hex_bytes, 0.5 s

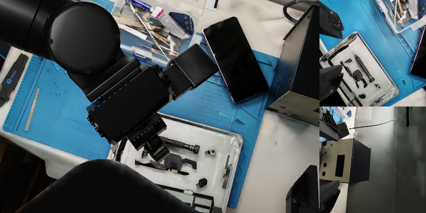R 265 627 32, 16 27 95, 99 -2 -16, 82. L -35 747 99, 0 100 0, 61 0 -79, 59. Camera 838, 0 98 18, 100 0 0

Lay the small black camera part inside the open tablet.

80080080080080080000078869E7A98028037D0441
